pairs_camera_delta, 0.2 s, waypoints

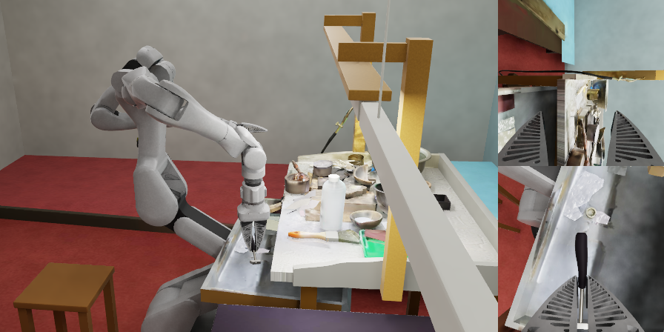R 14 267 1696, 1 90 43, 99 -6 12, 15. L 45 -91 2127, 93 36 2, 34 -87 -35, 119. Camera 938, 0 -94 -34

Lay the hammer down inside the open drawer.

R: position x=-18 y=+52 z=+18 rotation rx=-0.5 ry=+2.1 rz=+2.0 grip=-15 | L: grip=-1
